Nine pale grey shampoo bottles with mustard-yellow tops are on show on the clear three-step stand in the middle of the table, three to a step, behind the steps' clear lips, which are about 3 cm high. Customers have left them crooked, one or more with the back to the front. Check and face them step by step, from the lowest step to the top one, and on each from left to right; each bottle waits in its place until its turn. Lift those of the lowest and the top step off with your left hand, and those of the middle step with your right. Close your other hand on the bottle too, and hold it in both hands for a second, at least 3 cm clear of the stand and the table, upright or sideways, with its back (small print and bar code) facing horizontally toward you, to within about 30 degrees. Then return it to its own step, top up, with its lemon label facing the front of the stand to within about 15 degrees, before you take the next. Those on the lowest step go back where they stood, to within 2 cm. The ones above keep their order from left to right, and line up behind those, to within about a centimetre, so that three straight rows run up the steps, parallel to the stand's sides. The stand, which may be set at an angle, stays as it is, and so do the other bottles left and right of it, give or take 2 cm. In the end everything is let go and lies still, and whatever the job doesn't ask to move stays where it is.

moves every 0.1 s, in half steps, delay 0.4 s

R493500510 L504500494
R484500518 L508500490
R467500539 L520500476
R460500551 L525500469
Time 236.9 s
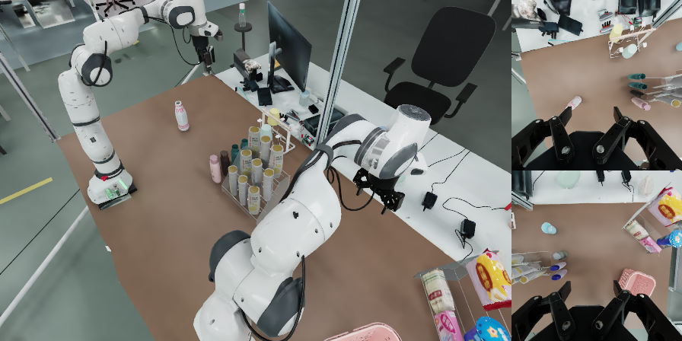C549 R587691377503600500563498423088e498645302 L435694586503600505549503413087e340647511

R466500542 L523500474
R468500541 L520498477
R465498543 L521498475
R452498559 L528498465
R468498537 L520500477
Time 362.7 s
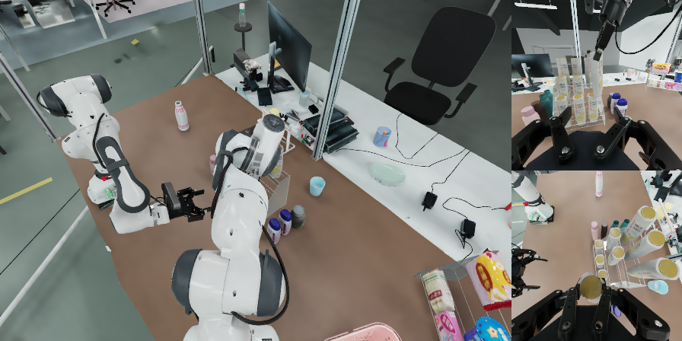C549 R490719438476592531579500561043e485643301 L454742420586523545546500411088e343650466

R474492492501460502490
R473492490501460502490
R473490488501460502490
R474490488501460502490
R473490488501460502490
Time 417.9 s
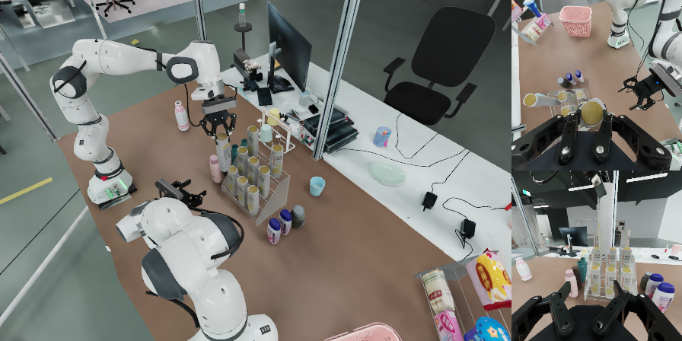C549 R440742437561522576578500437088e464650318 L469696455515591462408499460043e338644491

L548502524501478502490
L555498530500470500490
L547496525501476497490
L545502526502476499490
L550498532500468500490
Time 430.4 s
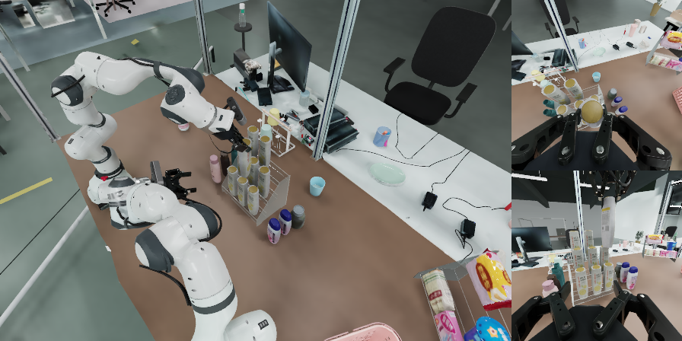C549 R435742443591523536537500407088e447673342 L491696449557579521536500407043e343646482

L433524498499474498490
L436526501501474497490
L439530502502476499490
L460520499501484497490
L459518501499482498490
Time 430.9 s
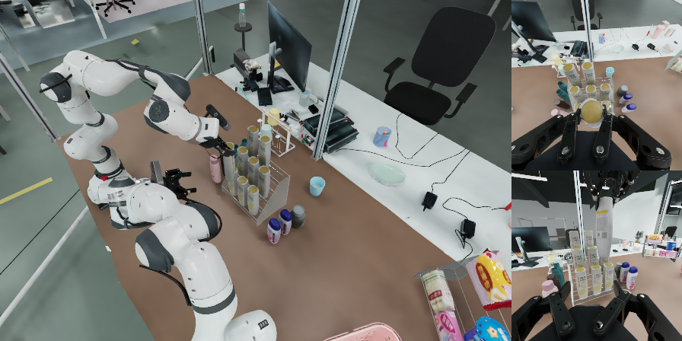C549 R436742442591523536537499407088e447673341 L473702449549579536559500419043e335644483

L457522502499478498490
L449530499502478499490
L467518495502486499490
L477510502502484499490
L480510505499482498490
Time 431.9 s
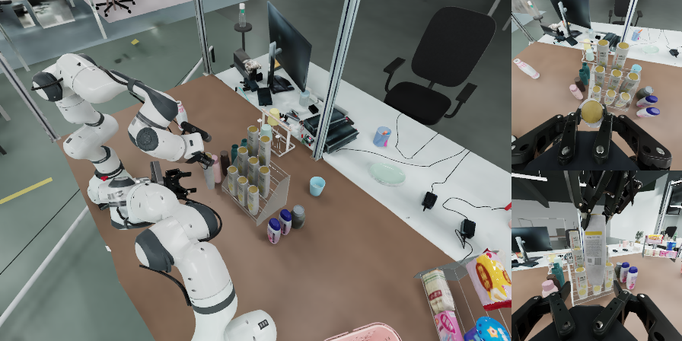C549 R436742442591523536537499407088e447673341 L451715449534579551583500444043e331643482

L489504501500488500490
L490506498500486500490
L497500497499492498490
L499496498
L500494500
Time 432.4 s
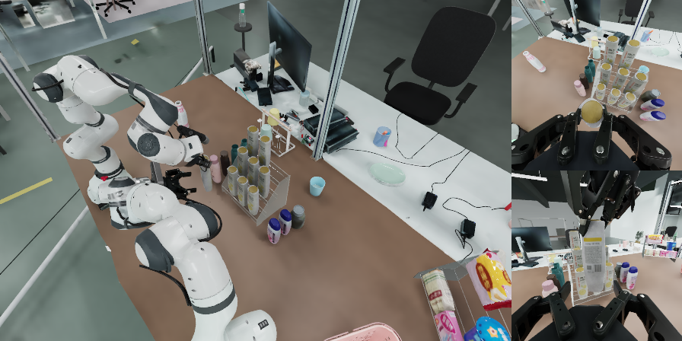C549 R436742442591523536537499407088e447673341 L447718449529579554588500453043e332644481

L500494500
L500496500
L500496500
hold
hold
hold
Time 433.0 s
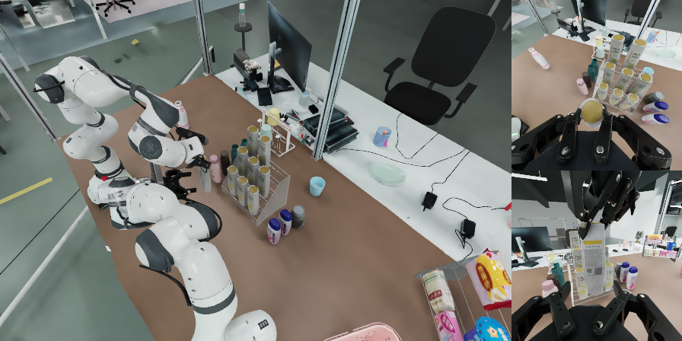C549 R436742442591523536537499407088e447673341 L446719448526579555590500457043e333644480

R512504503
R525508506
R538512511
R539512513
R534508511
R521506508
R516504506502500499487
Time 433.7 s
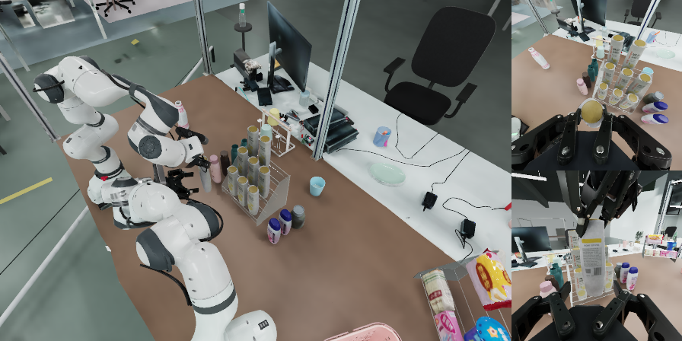C549 R439743443591523535536499407088e448673342 L446719448527579555590499457043e333644480

R514502507502500499487
R515504509500500500490
R513502509
R511502506
R511502506
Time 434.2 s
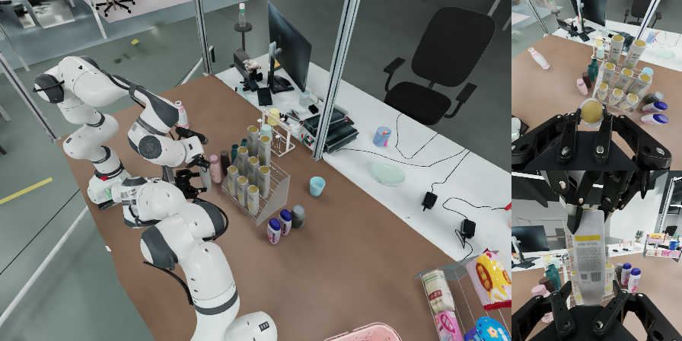C549 R445745445591523535536500407086e451671342 L447719448527579555590499457043e333644480

R511502506
R507500506500498500460
R502500504500498500460
R498498501500500500460
R501498502502500499460
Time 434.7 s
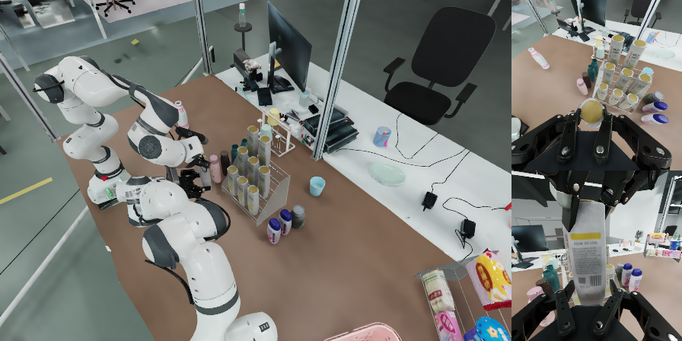C549 R449746446591523535536500407075e453671342 L446719448527579555590499457043e333644480

R501500502502500499460
R500500500502500499460
R500500500500500500460
R500500500500500500460
L500500500501500502540
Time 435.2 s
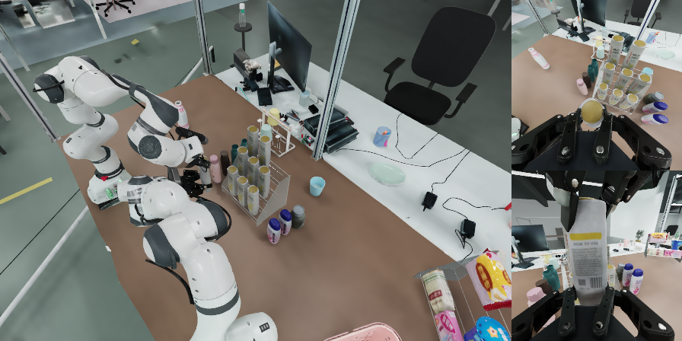C549 R450746447591523535537500407051e453670342 L447719448527579555590499457043e333644480

L500500500501500502540
L500500500501500502540
L501502497500500500538
R498494501 L501506497495500503529
R500496500 L501504497489502505521
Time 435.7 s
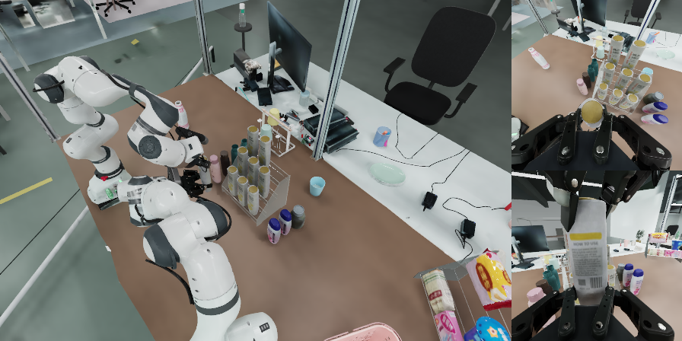C549 R450746447591523536537500407051e453670342 L446718448526579556590500457046e333644480

L502500499478506510511
L499498498471508513500
L497500499468508517500
L497504499469506519500
L497502495469506519500
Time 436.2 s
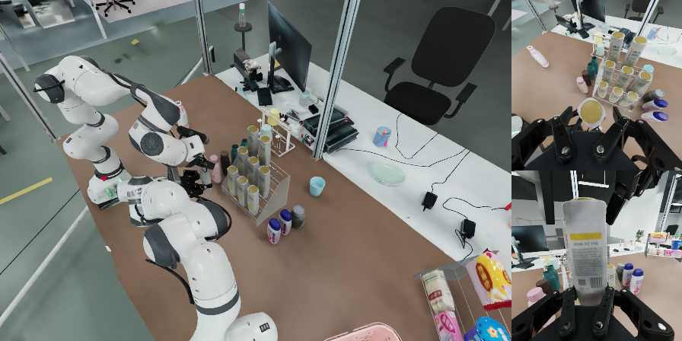C549 R450746447591523536537500407051e453670342 L447719448525582551590500456086e333644481

L498498496468508517500
L496496495470508516500
L497498497471508518500
L497500495473508517500
L500500496475506518500
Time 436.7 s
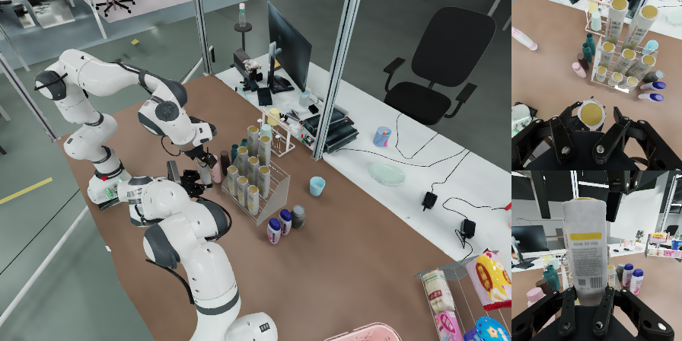C549 R450746447591523536537500407051e453670342 L446719447515595528587501452087e331643484

L500500496485532511500
L501498497495560504500
L498498496500584500500
L498500501500598500500
L499500503500602500500
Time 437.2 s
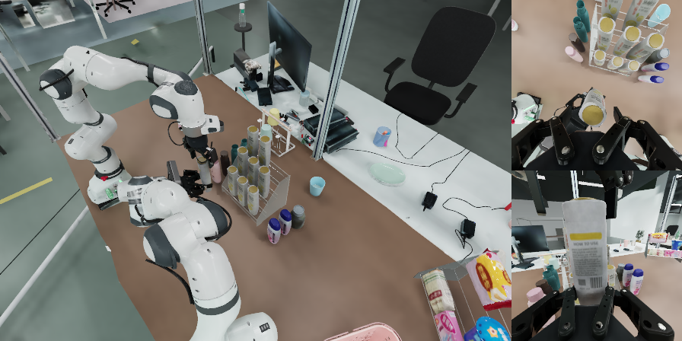C549 R450746447591523536537500407051e453670342 L446719447500600502582501442087e333643487

L499500503500604500500
L499500503500604500500
L499502503500604500500
L502502504499604498500
L499500503499602498500
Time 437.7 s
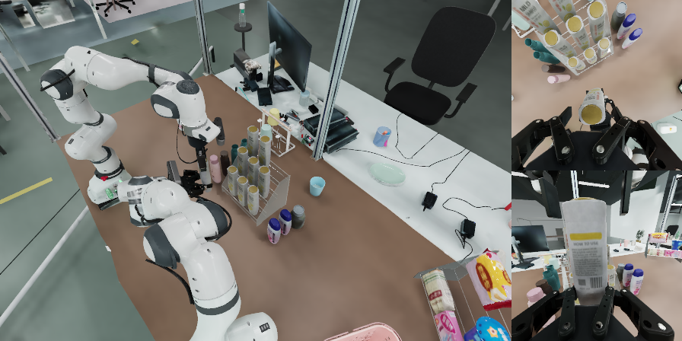C549 R450746447591523536537500407051e453670342 L446718446500600501521501402087e333643486

L499500503498604501500
L499500503498604501500
L500500500498604501500
L500500500500606500500
L500500500500590500500
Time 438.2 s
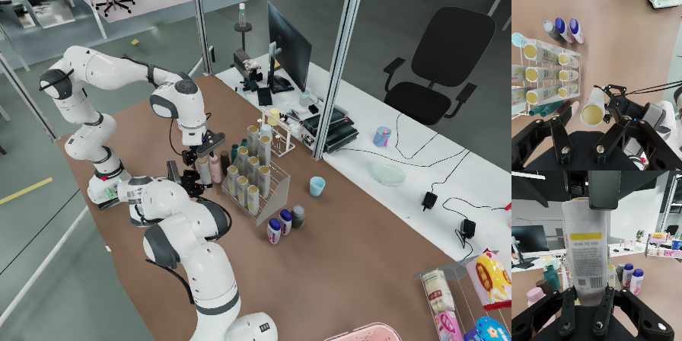C549 R450746447591523536537500407051e453670342 L446718446501600501424501434087e332643487

L499500503500574500500
R498500501500496500490 L498500501486540504500
R498500501500492500490 L498500496475512507500
R501500502500482500490 L499500498466504511500
R502500504500476500490 L498500496465506510500
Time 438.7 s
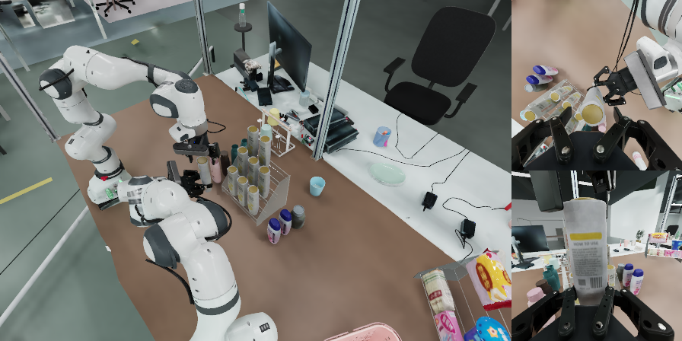C549 R450746447591523536537500407051e454670342 L446718446501600500402501518087e332643487

R501500502500474500490 L497500493464506512500
R500500500500476500490 L497500495464506512500
R496500502500474500490 L497498495464506512500
R499502503501474502490 L499496494466506511500
R501500502501474502490 L497496495465506514500
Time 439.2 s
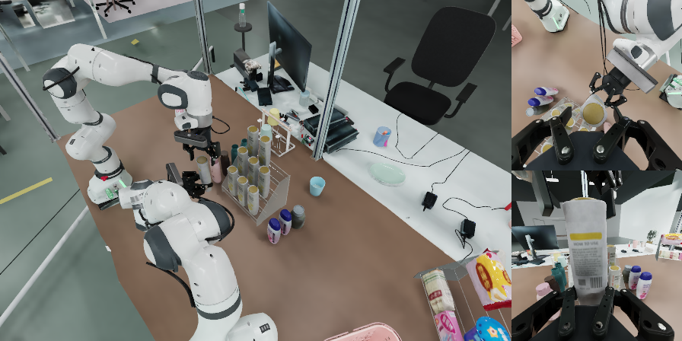C549 R449746448586523546547500412051e456666339 L446718445494598479405501531087e333643489

R499500503500476500490 L500496496465506514500
R496500502500476500490 L503496497465506514500
R497500503501474502490 L500494496465506514500
R497498503501474502490 L500494496466506513485
R501498502501474502490 L501496497470504512485
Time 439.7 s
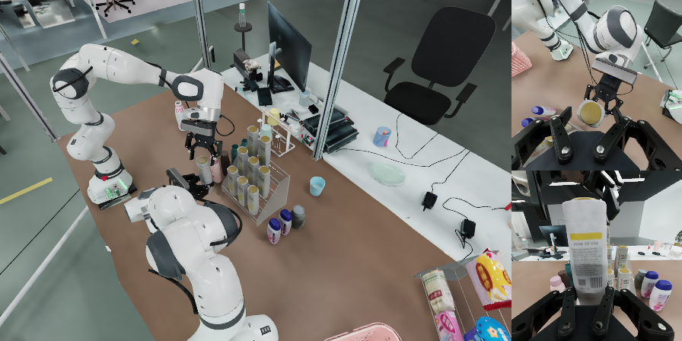C549 R449746448574523564566500424051e461658331 L444718444482585450406500535087e338644490

R496500502503480501490 L501494497480504509487
R496500502502486499490 L501494497487502506500
L502496499495502503460
R497500503 L500498500496500502460
L500500500500500500460
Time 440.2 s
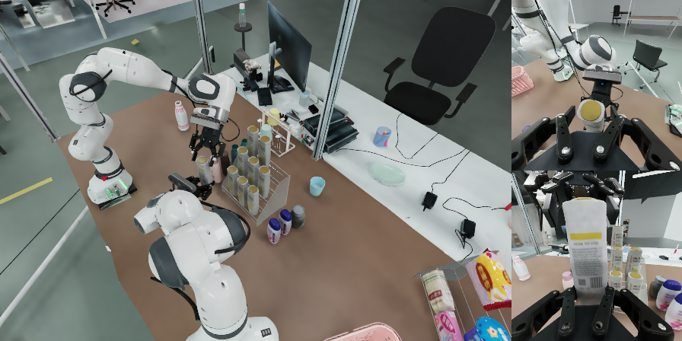C549 R448746449556523580582500443051e466652323 L444717443469562428408500540074e349648492

L500498500500500500460
L500500500500500500460
L498500501500500500460
L498500501500500500460
L498500501500500500460
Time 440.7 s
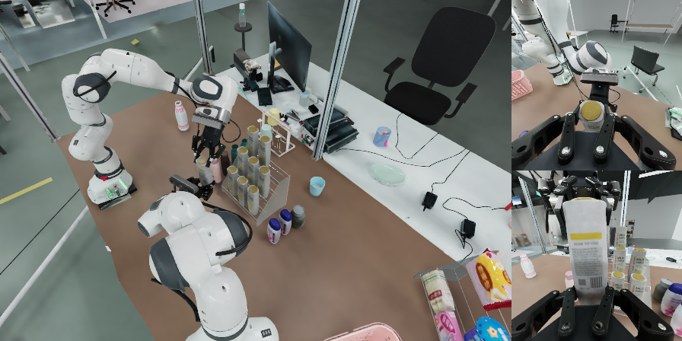C549 R448746449553522582584499446051e467651322 L444717443467559426409500540046e351649492

L498500501500500500460
hold
hold
hold
hold
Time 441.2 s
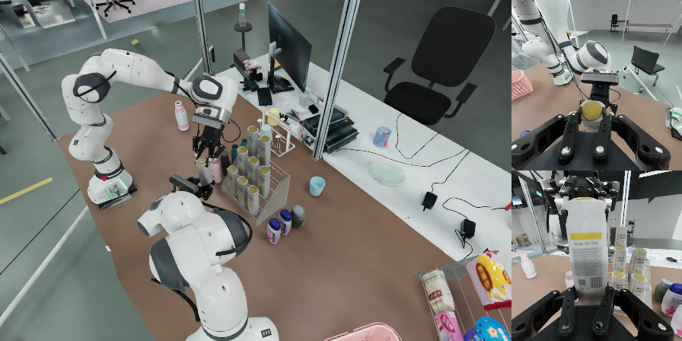C549 R448746449553523582584500446051e467651322 L444717443467559426409500540040e351649492

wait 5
R502500499501500502538
R502500499501500502538
R499500498500500500538
R495500498497498499529 L502496499
R491500491498498501521 L504496498500492500490
R492498486498500501512 L505498497500484500490
R482494471 L505496497497472499490
R472490458 L503494497497462499490
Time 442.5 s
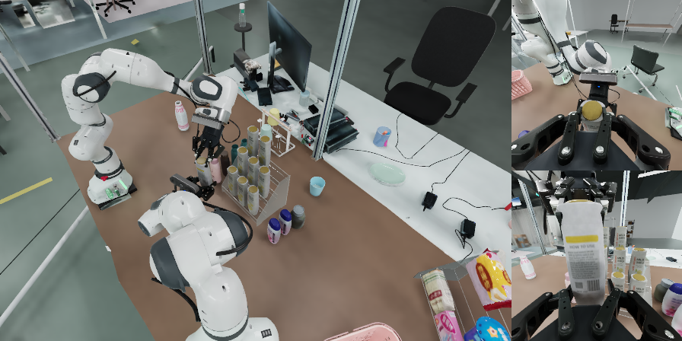C549 R448746449553522582584500446072e467651322 L444717443467559426409500541040e350649492

R470486448 L512486497500458500490
R472486449 L519480493500460500490
R479490463 L541472483500462500490
R485494476 L553474480500460500490
R494498492 L562474478500464500490
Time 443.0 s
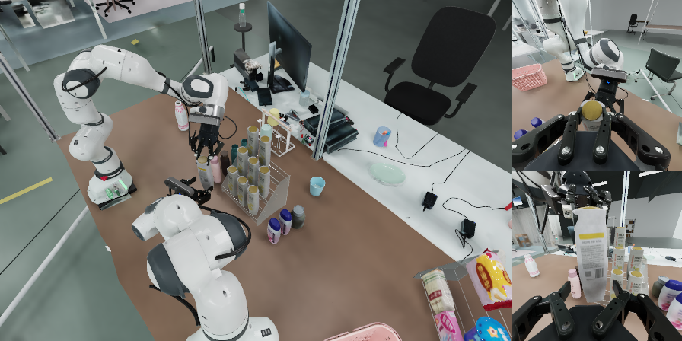C549 R445745444552523582584500446088e467650319 L446716443481558421403500523040e343646493

L566474476499468498490
L555480481499476498490
L558482478500476500490
L563480475498474501490
L571478472500474500490
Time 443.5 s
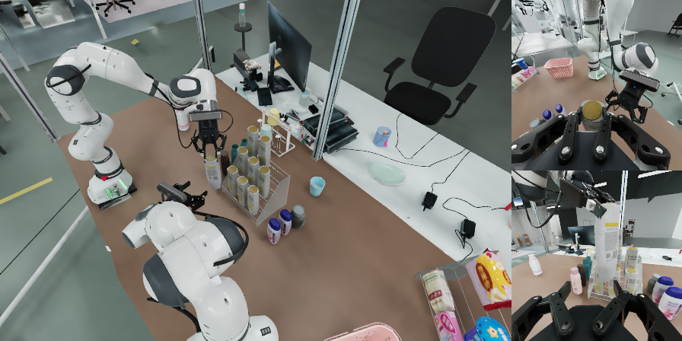C549 R440742436552523582584500446088e466648314 L457709440512559420401500486040e332643493

L570478475500472500490
L570478481500470500490
L559480484500474500490
L557480485500474500490
L567476491502468499490
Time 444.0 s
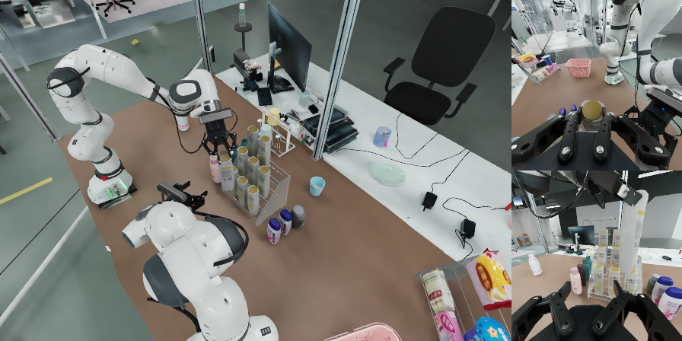C549 R440742436552523582584500446088e466648314 L472704434529559425407500464040e334643491

L552478494502476499490
L546482494500474500490
L553480509500466500490
L557478518501458497490
L547486516500462500490
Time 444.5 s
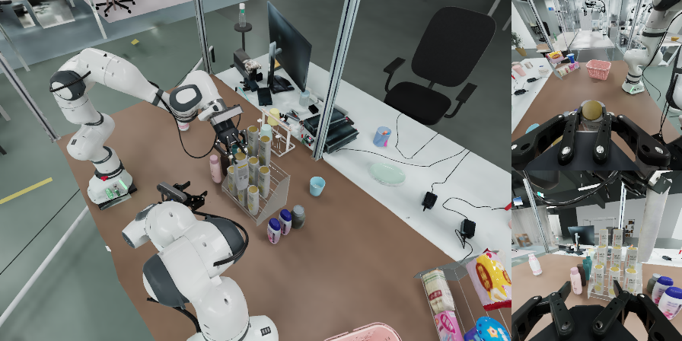C549 R440742436552523582584500446088e466648314 L487698431548559435419500441040e339645488

L537496538502460499490
L532498547503460501490
L523500551502460499490
L519500555502460499490
L520500557502460499490
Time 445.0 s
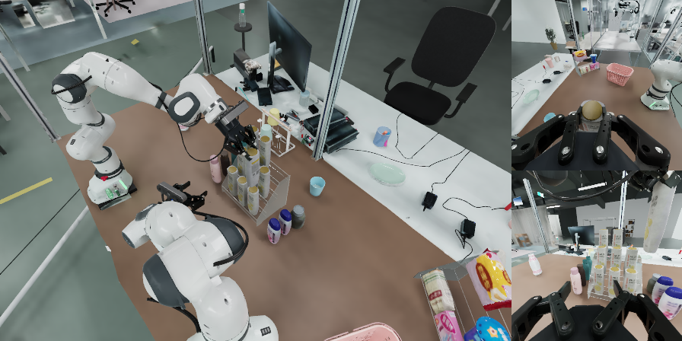C549 R440742436552523582584500446088e466648314 L498694435565558452441499419040e342646485

L519498546503464501490
L514496526502476499490
L521496526501474497490
L528500531499466498490
L539498542502460499490
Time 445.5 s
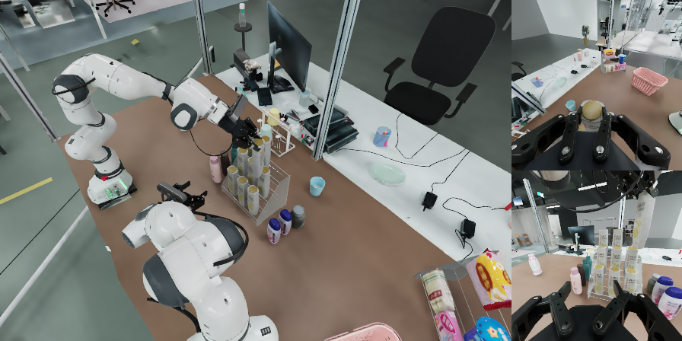C549 R440742436552523582584500446088e466648314 L504694447577559475470499405040e342646485

L541494536504460498490
L539492528504460498490
L539496528504460498490
L539494533502460499490
L541494532501462497490
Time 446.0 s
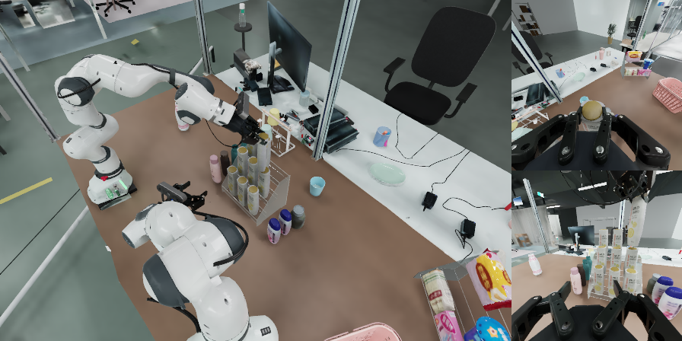C549 R440742436552523582584500446088e466648314 L509694457580560501502499400040e346648483

L537494527503462497490
L532494523504462498490
L526494519502460499490
L523492516502460499490
L515504509502462499490
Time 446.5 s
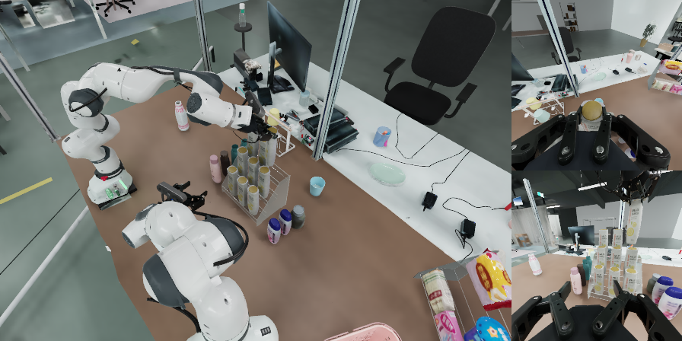C549 R440742436552523582584500446088e466648314 L518695466575560529537499407040e355653476

L510514502502462499490
L505538497502474499490
L505554497504484498490
L504568500502494499490
L503560501
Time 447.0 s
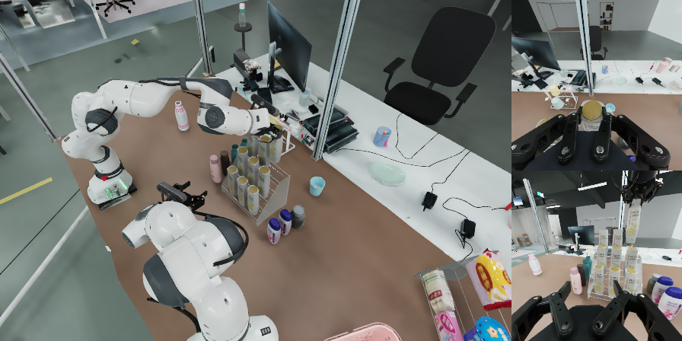C549 R440742436552523582584500446088e466648314 L522696471560560554567499426040e366664467

L503542497
L501532497
L503528497
L503528497
L503522497
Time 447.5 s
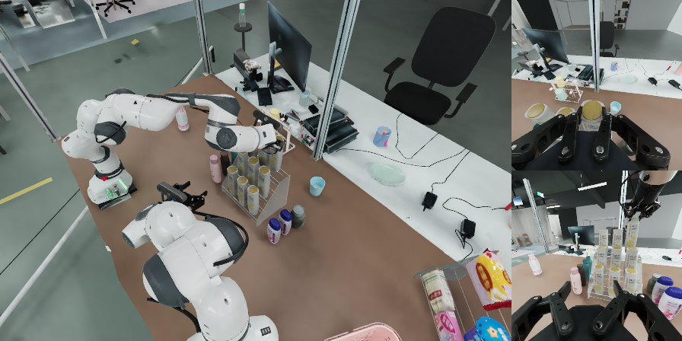C549 R440742436552523582584500446088e466648314 L523712471553560560575500434040e372671462

L503508497
L503504497
L504506498
L504512498
L503512497
